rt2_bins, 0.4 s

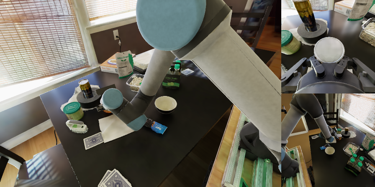R 669 150 38, 62 -33 -71, -46 -89 1, 75. Camera 162 471 555, 51 -60 -62, -79 -60 -7

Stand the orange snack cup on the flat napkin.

0 128 128 128 128 128 128 151
